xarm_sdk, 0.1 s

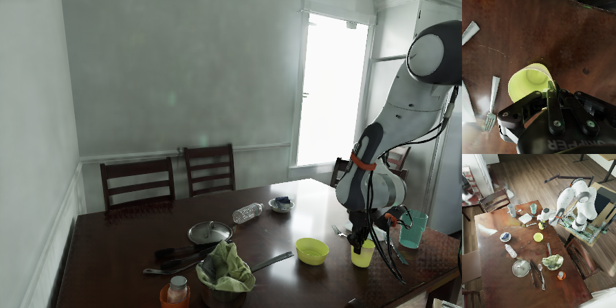R 311 -331 71, -2 -11 -99, 20 97 -11, 5. Camera 184 570 580, 60 -77 -22, -79 -62 3
arm.set_servo_cartesian([310.7, -331.2, 70.9, -173.7, 0.0, 168.1])
arm.set_gripper_position(45)

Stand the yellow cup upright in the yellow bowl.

arm.set_servo_cartesian([313.4, -329.6, 89.1, -173.8, -0.1, 168.0])
arm.set_gripper_position(2)
